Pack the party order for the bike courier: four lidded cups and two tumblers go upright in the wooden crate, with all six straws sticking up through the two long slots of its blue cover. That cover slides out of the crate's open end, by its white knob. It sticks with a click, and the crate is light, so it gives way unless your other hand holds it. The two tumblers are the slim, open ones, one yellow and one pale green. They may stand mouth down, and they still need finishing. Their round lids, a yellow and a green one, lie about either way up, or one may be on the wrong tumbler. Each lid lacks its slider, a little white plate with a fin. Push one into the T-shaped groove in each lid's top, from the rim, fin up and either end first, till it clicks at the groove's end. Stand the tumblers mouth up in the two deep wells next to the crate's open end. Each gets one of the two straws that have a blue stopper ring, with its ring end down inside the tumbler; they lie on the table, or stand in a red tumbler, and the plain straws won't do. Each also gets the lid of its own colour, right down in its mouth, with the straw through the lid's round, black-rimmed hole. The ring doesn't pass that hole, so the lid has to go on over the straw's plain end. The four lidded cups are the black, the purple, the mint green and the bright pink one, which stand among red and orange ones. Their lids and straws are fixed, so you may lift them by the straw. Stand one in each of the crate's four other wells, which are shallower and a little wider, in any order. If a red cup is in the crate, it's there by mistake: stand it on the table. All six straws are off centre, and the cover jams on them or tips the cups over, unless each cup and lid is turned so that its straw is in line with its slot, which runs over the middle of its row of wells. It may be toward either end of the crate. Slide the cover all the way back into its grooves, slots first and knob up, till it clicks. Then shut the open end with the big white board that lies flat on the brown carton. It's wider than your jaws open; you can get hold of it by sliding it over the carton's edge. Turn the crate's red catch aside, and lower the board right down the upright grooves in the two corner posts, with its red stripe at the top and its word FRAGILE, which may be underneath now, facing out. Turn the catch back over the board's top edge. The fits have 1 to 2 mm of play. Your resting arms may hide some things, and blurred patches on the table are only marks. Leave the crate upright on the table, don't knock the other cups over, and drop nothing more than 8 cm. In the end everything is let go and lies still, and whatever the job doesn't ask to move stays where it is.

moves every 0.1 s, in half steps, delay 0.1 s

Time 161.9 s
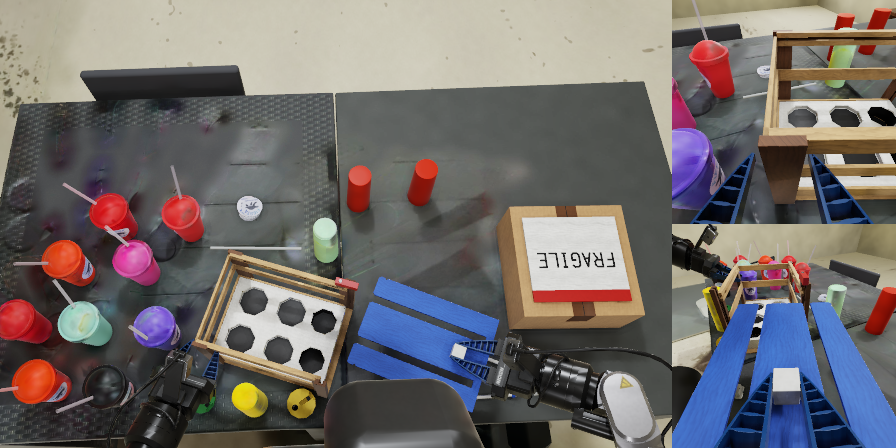C568 R553780297413536534537500593024e614735210 L430793303526542587596500472049e418738181

R615496560500540500490 L491472462
R617496560501540502490 L488462451
R617494560502540499490 L497448446500516500500
R617494560502540499490 L506438448500532500500
R617492560503538501490 L521414450504544498500
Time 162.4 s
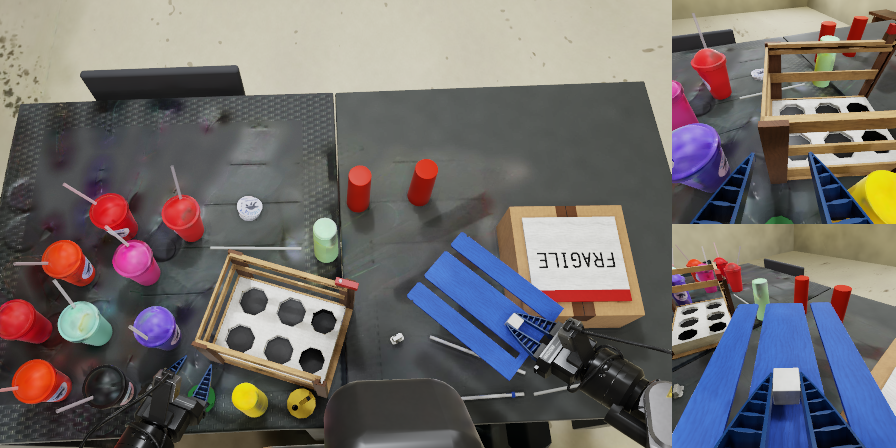C568 R584779314432536564569500573024e614735208 L430783292533542584593499464049e421729174

R619494559501538502490 L536398450505552497500
R620494560501540502490 L544392453505552497500
R617494560502540499490 L547394455507552497500
R608502555502538499490 L540412463508544498500
R598512548502536499490e492522526 L531428472506536499500
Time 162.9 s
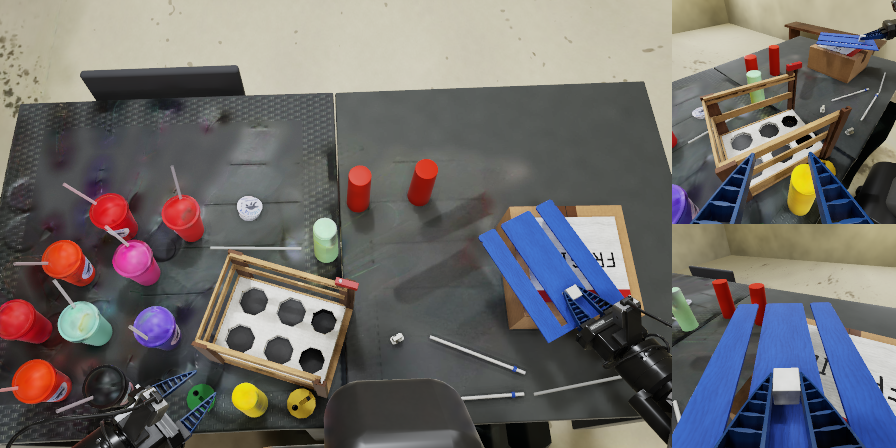C568 R615779328459535584590500544024e614737212 L440758279569536563568498427049e413720175

R569528534502530499490e483530521 L522452481504524500500
R542538524503524501490 L515470489503516501500
R515544513501512502490 L508486494500508500500
R500542504 L504496498
R496528502
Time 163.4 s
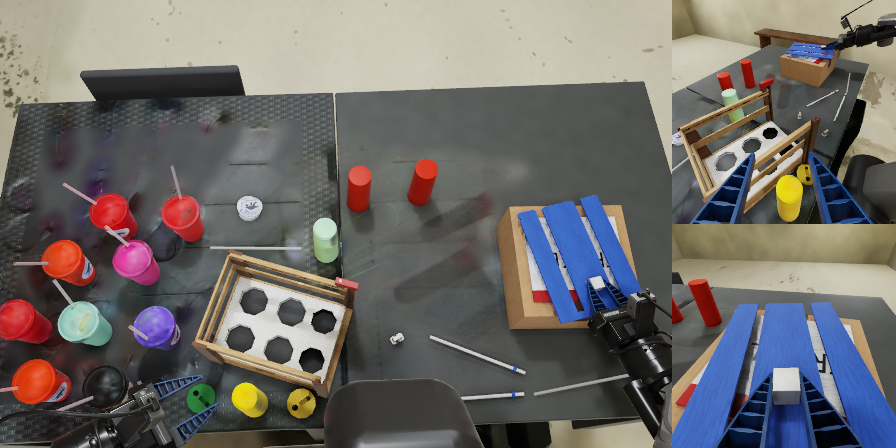C568 R628787335477535591597499525024e611742217 L444749275578535552556500417049e408717177

R499518503
R499506503
hold
hold
hold
